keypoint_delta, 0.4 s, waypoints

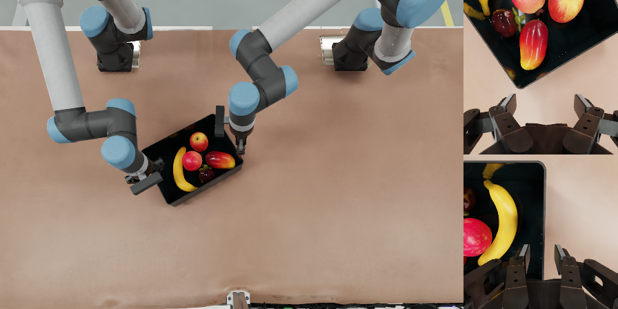R -274 948 230, 3 100 2, -86 4 -51, 32. L 37 890 343, 1 100 0, 3 0 100, 74. Camera 1087, 1 95 31, 100 -1 0

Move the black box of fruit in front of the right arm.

R499544501504499503496500498 L500501500499499495500499504
